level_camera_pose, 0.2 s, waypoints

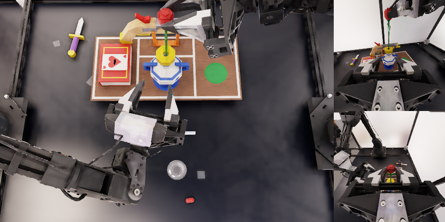R -1 392 278, -94 35 1, 1 -2 100, 26. L -27 509 193, 21 21 95, 98 0 -22, 50. Camera 693, -1 96 27, 100 1 0
R500598319406535501501498600026 L493627298521521595598500478050

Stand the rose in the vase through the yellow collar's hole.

R499601319407536501501499600014 L493627298521521595598500479051
